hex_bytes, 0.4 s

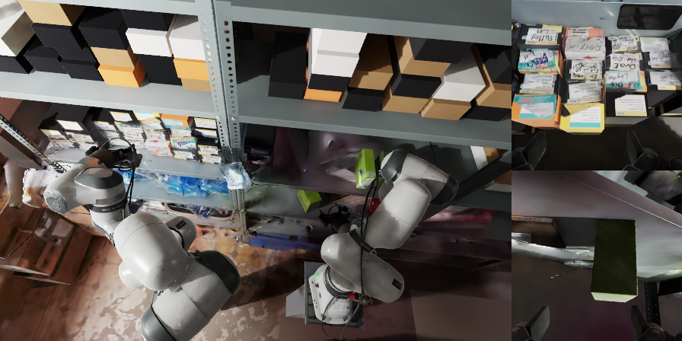R 407 1350 537, -26 51 82, -93 7 -35, 89. L -463 835 565, 6 52 85, -100 0 7, 89. Camera 1520, 2 87 49, 100 -2 0

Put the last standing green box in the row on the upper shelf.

8568F191885784C8CA002800800800800800800000
